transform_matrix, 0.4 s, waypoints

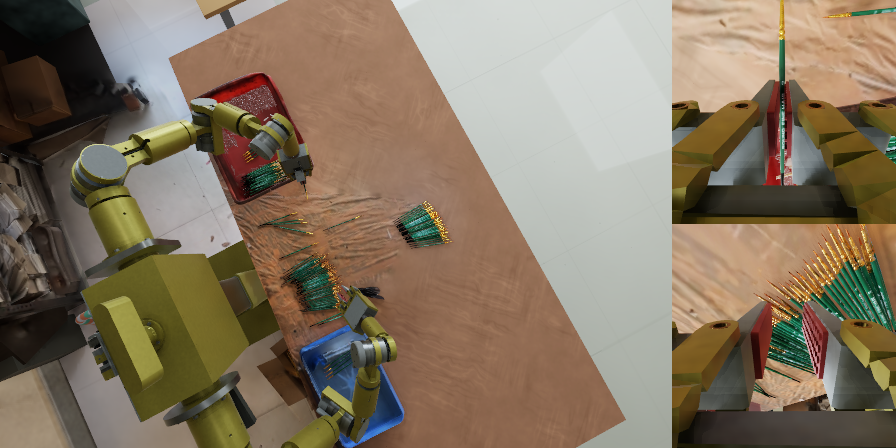R 382 -166 81, -14 42 -90, -85 -52 -11, 22. L 439 250 110, -4 -20 -98, -97 22 0, 4. Camera 426 -26 1287, 4 7 -100, 89 -46 0
right matrix: 0.511 -0.848 -0.138 0.382 -0.746 -0.518 0.418 -0.166 -0.426 -0.111 -0.898 0.081; gripper: 0.022
left matrix: -0.219 -0.975 -0.044 0.439 -0.953 0.223 -0.203 0.250 0.208 -0.002 -0.978 0.110; gripper: 0.004

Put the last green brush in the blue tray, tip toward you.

right matrix: 0.768 -0.637 -0.057 0.403 -0.566 -0.718 0.405 -0.129 -0.299 -0.279 -0.913 0.080; gripper: 0.025
left matrix: -0.465 -0.881 -0.091 0.423 -0.862 0.474 -0.178 0.282 0.200 -0.004 -0.980 0.110; gripper: 0.000
